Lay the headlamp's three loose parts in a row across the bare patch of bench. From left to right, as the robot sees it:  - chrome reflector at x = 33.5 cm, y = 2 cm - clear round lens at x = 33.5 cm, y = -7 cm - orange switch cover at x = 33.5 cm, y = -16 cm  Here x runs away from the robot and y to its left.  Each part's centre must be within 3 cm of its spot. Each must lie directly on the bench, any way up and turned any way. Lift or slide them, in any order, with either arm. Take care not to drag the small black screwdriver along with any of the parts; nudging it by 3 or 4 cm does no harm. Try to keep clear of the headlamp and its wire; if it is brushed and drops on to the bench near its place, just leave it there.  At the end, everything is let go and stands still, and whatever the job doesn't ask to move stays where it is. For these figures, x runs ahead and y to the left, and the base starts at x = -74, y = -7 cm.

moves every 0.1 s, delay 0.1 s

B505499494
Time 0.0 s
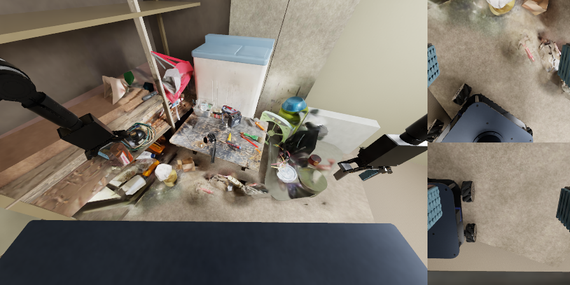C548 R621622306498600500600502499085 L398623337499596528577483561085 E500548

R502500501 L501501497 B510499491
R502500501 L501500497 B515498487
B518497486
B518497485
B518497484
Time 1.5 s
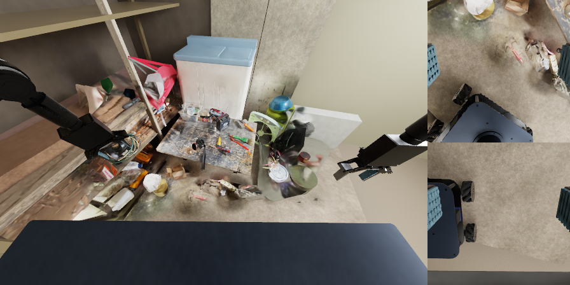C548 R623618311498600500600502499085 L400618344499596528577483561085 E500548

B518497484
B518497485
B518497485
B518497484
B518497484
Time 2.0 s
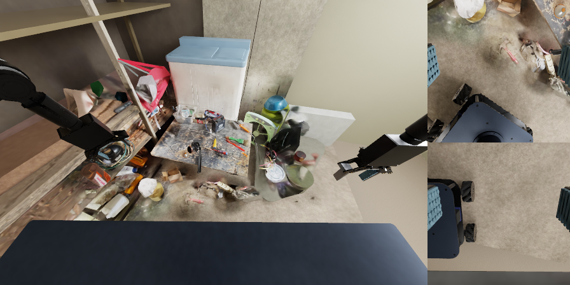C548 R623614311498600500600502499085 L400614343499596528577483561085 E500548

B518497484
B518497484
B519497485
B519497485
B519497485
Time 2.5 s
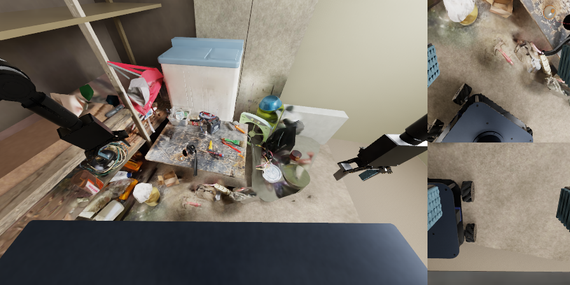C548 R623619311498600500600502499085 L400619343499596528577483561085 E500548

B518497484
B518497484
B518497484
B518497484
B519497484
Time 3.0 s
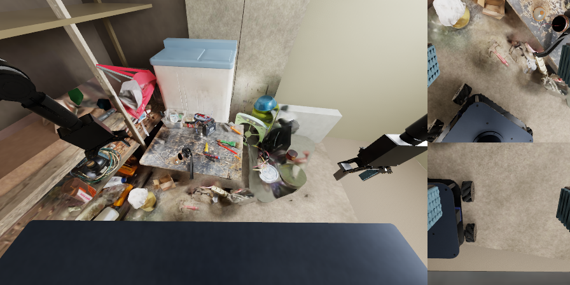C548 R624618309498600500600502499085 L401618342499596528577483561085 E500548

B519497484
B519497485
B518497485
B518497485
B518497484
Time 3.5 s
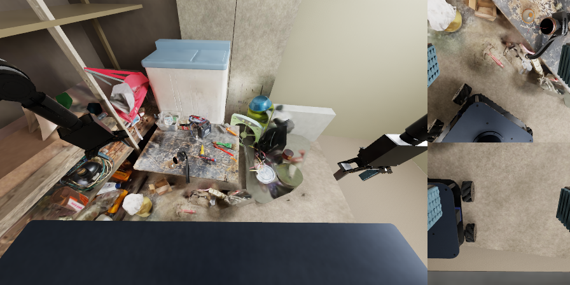C549 R623619309498600500600502499085 L401619342499596528577483561085 E500548

B518497484
B519497484
B519497484
B519497484
B519496484
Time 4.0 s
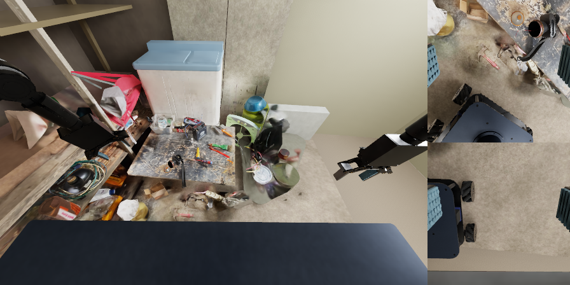C547 R625614311498600500600502498085 L403615346499596528578483560085 E500548

B518496485
B518497485
B518497485
B518497484
B519497484
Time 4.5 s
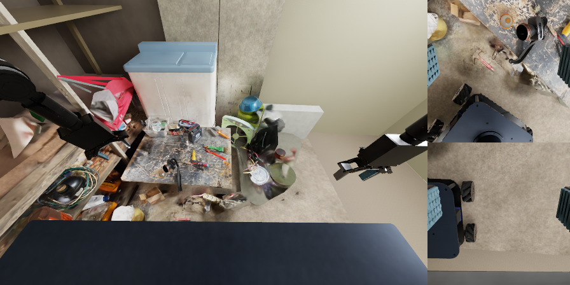C549 R623619309498600500600502499085 L400619342499596528577483561085 E500548

B519497484
B519497484
B519497484
B518497485
B518497485
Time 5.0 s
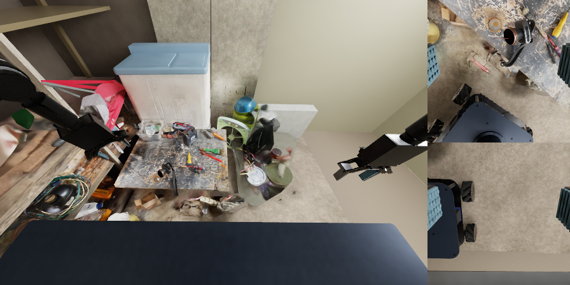C549 R626618308498600500600502499085 L403619340499596528577483561085 E500548

B518497485
B518497484
B519497484
B519497484
B519497484
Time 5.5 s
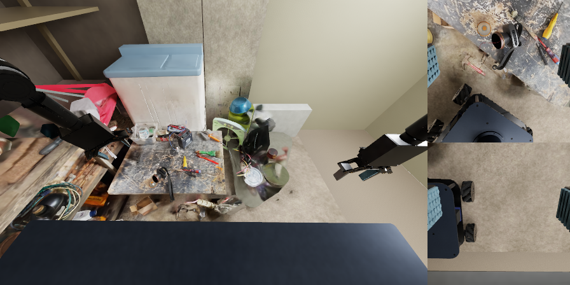C548 R624620310498600500600502499085 L401620342499596528577483561085 E500548

B519497485
B518497485
B518497484
B518497484
B518497484
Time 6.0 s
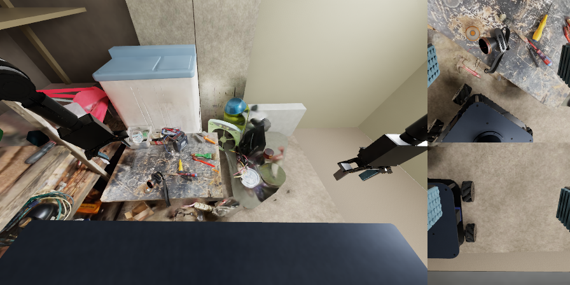C548 R623618310498600500600502498085 L400619343499596528578483561085 E500548

B519497485
B519497485
B519497485
B519497484
B519497484
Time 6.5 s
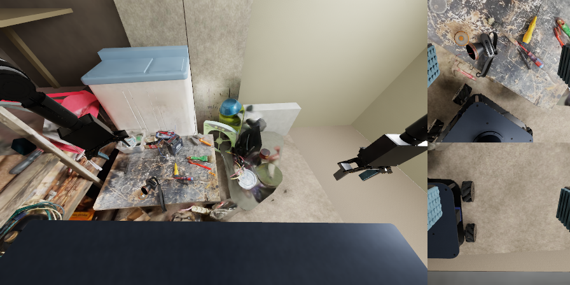C548 R623616311498600500600502499085 L399617343499596528577483561085 E500548

B519497484
B518497484
B518497485
B518497485
B518497485
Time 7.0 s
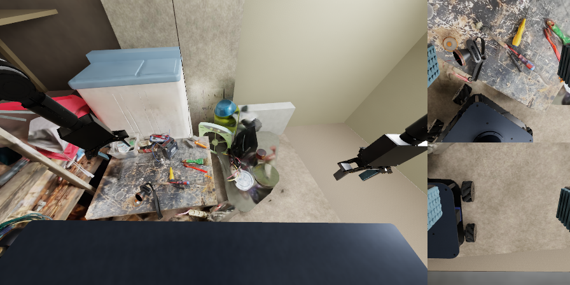C549 R630617307498600500600502498085 L407618341499596528578483561085 E500548

B519497484
B519497484
B519497484
B519498484
B519498484
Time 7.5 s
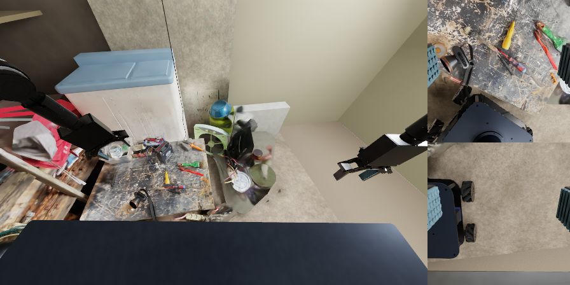C548 R624617313498600500600502499085 L401617345499596528577483561085 E500548

B519498484
B519497485
B518497485
B518497485
B518497484
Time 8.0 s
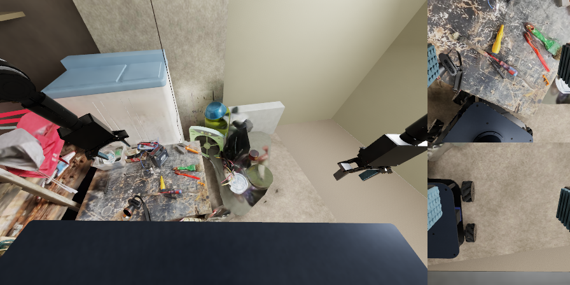C548 R622616315498600500600502500085 L398617345499596528576483562085 E500548

B519497484
B519497484
B514498488
B509499493
hold
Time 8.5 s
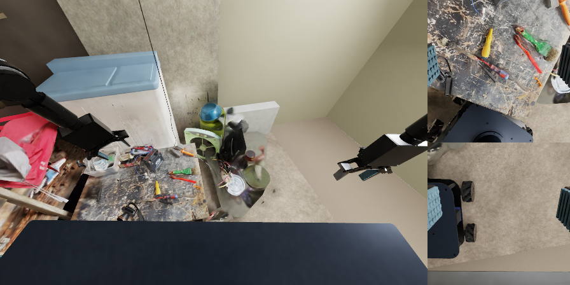C549 R622618307498600500600502499085 L399618340499596528577483561085 E500548

hold
hold
hold
L495506497500497500500
L490511494499494499500
L479523488498487498500
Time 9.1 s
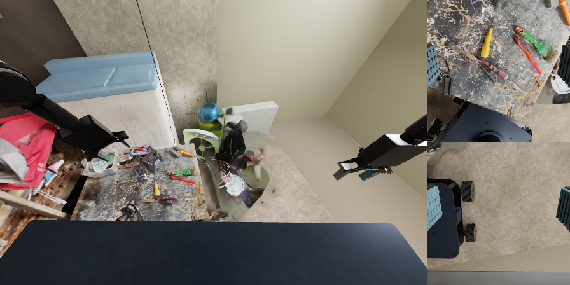C549 R623623311498600500600502500085 L398625340498596527574483565085 E500548

L470533482497481497500
L463540477497477497500
L460543475496475496500
L459544474496475496495
L459544475496475496495
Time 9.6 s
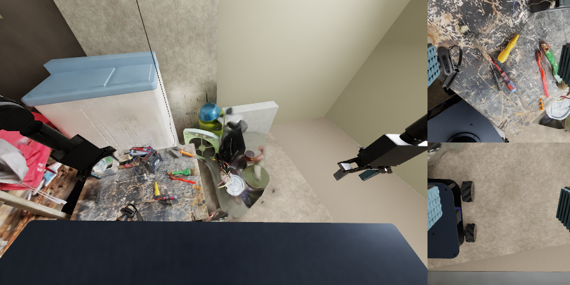C549 R623623311498600500600502500085 L379646329495598520540484590085 E500548

L459544474496475497494
L459544474496475497500
L459544474496475496500
L459544474496475496500
L460543474496475497500
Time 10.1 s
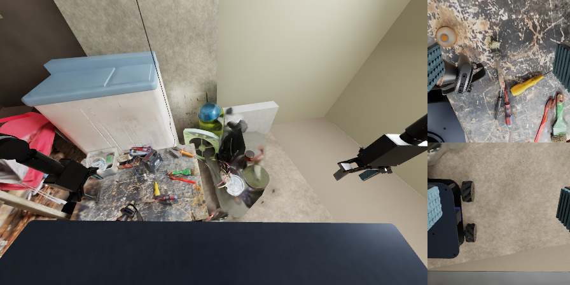C549 R623623311498600500600502500085 L358669316494599510494489599080 E500548

L460543474496475497500
L462545475496475496495
L463547476496475496495
L469550479497475496495
L474552482497476496500
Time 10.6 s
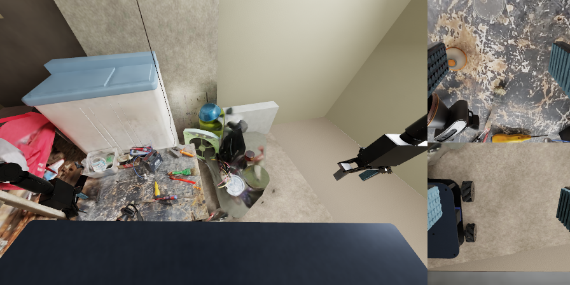C549 R623623311498600500600502500085 L338692304498600502449497586074 E500548

L481552486497487498500
L487551490499497500500
L493550494
L496549495
L500537498
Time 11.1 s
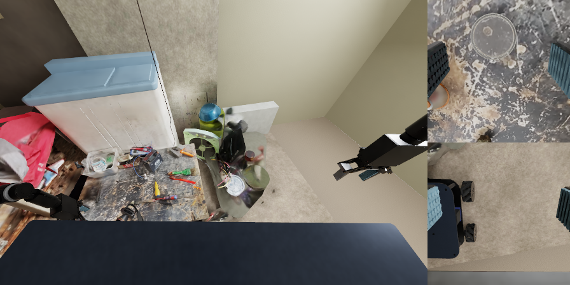C549 R623623311498600500600502500085 L331719300499600500439499579074 E500548

L501524499
L501511500
L501503500
L500500500
hold
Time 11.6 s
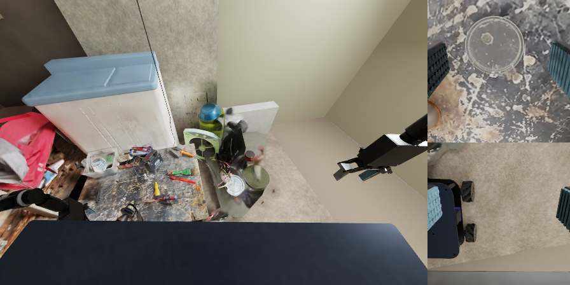C549 R623623311498600500600502500085 L331725300499600500439499579074 E500548

hold
L502506500
L504513499
L504518499
L502521499
L501517500
L502512500
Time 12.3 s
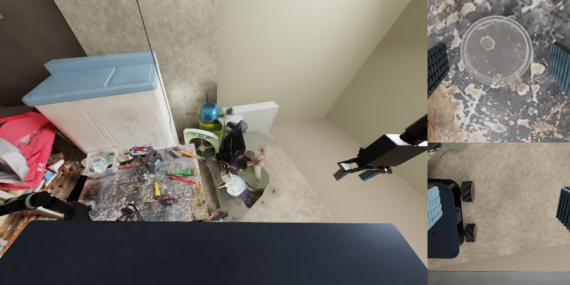C549 R623623311498600500600502500085 L332733299499600500439499579074 E500548

L501506500499500499476
L501502500499500499476
L500500500500500500483
L500500500500500500493
L500500500500500500493
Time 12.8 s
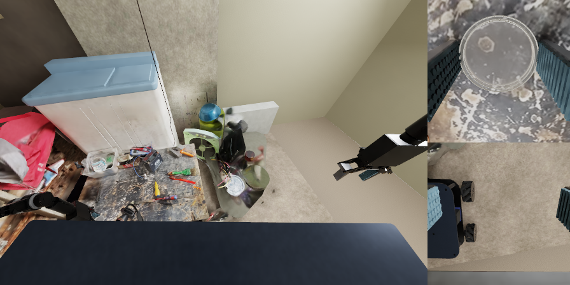C549 R623623311498600500600502500085 L332735300500600500439500579057 E500548

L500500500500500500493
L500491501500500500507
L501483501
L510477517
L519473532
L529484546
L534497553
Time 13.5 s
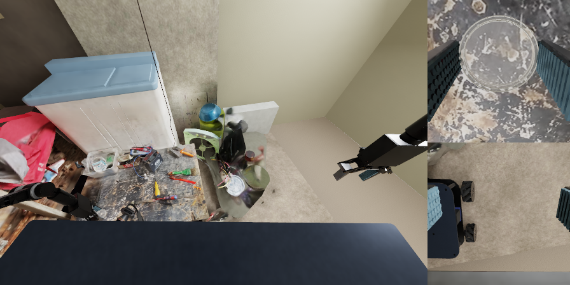C549 R623623311498600500600502500085 L339725311500600500438500579054 E500548

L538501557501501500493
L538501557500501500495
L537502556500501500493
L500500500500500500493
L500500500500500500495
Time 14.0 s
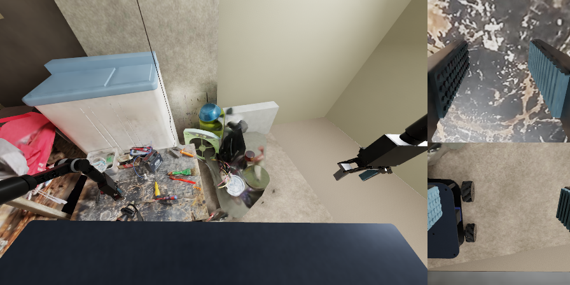C549 R623623311498600500600502499085 L356725334501600501440500580045 E500548

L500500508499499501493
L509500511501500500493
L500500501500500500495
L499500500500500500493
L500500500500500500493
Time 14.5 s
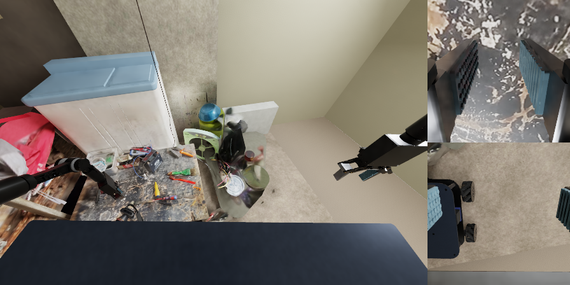C549 R623623311498600500600502499085 L353726334499600500439500579033 E500548

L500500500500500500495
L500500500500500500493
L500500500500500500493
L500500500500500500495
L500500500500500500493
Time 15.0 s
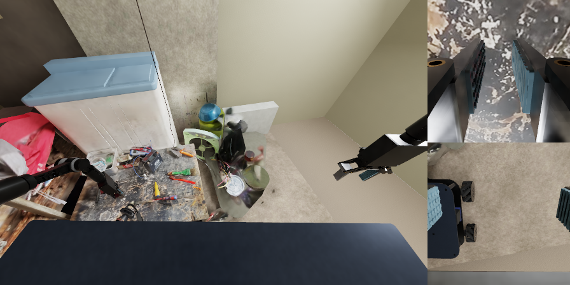C549 R623623311498600500600502499085 L354726334499600500439500579019 E500548

L500500500500500500493
L500500500500500500495
L500500500500500500495
L500499500500500500495
L500500500500500500495
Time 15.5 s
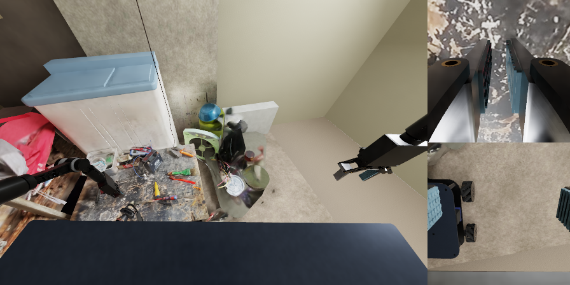C549 R623623311498600500600502499085 L354726334499600500439500579007 E500548

L500500500500500500495
hold
hold
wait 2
L500493500500500500540
L500487500500500500540
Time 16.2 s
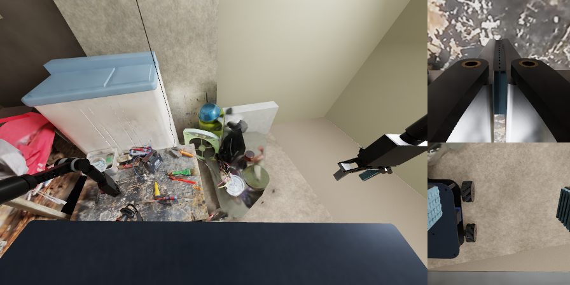C549 R623623311498600500600502499085 L354725334500600500439500579006 E500548

L495474493500500500536
L490464485500500500516
L479471469500500500521
L472483457501500500518
L469497451501499500530
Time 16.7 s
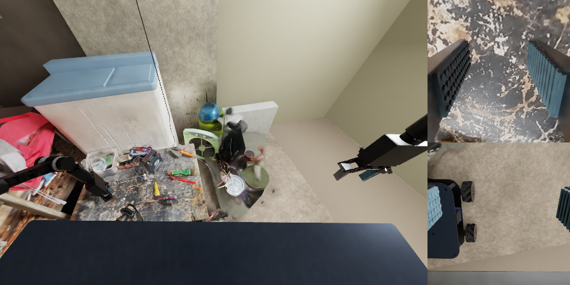C549 R623623311498600500600502499085 L347712323500600500439500580055 E500548

L470505451500499500520
L479520464500500500516
L487533478500500500506
L495529490
L499519497
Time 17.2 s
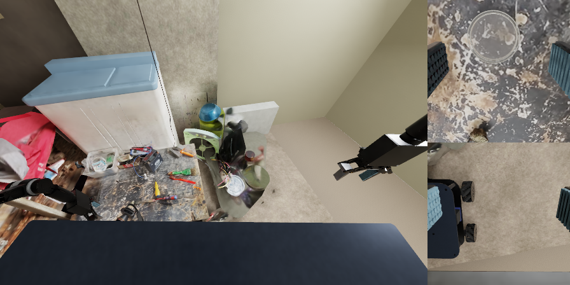C549 R623623311498600500600502499085 L338723306500600500439500580075 E500548

L501509500
L501503500
hold
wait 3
L501506499
L503512497500500501500
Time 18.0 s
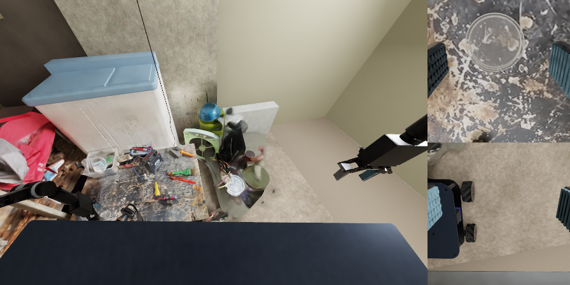C549 R623623311498600500600502499085 L338725307500600500439500580075 E500548

L503519498
L501522499
L501518499
L501512500
L501506500499500500475
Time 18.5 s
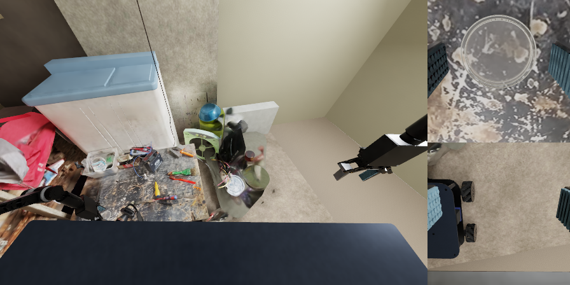C549 R623623311498600500600502499085 L338734306499600500439499580075 E500548

L501502500500500500475
L501500501500500500481
L500500500500500500495
L499500500500500500494
L500500500500500500494
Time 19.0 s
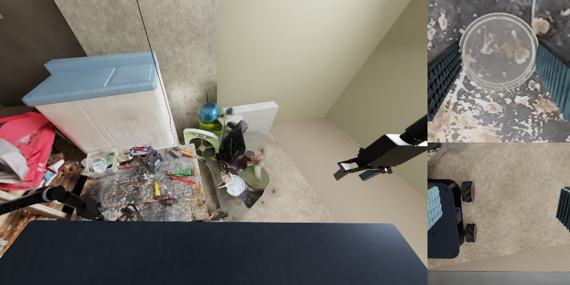C549 R623623311498600500600502499085 L338735306499600500439499580056 E500548

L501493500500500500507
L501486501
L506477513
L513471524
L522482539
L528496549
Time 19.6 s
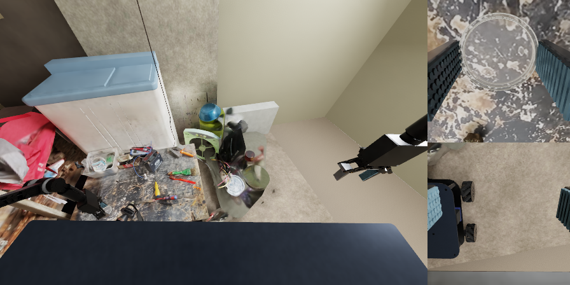C549 R623623311498600500600502500085 L344725315499600500439500579056 E500548

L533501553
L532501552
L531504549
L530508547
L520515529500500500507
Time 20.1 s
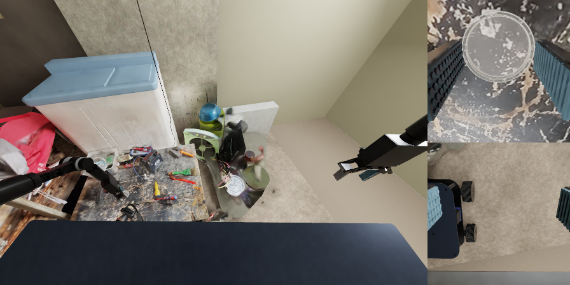C549 R623623311498600500600502499085 L359727341499600500439499579053 E500548

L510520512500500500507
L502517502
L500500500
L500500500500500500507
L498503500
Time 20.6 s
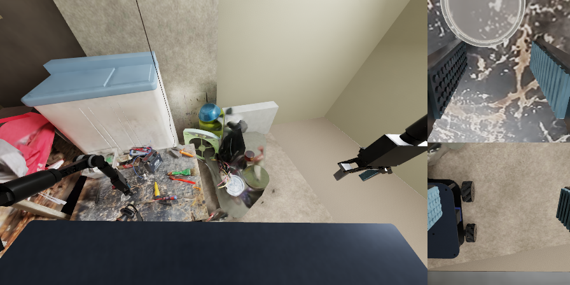C549 R623623311498600500600502500085 L361732345499600500439499579050 E500548

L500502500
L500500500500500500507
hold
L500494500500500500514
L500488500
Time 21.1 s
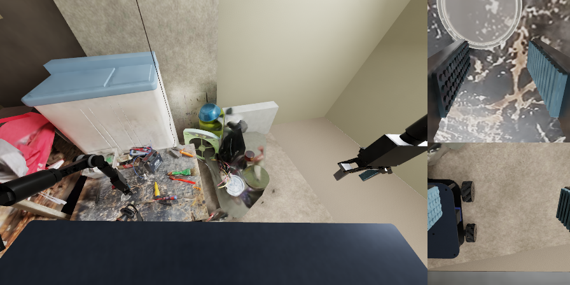C549 R623623311498600500600502499085 L361732344499600500439499579048 E500548

L491489487500493500495
L484493476500486500486
L477497468500483500481
L476499464500481499500
L480504471500485500500
